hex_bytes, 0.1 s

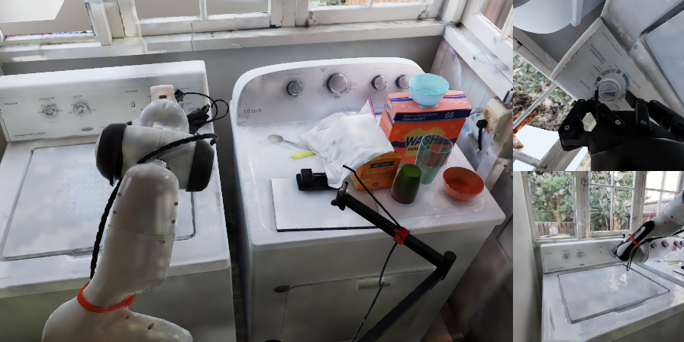R -283 858 1147, -14 42 90, -66 64 -40, 62. Camera 973, 0 71 70, 100 -1 0

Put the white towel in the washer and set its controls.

7FC7FD7FD8008008003F8
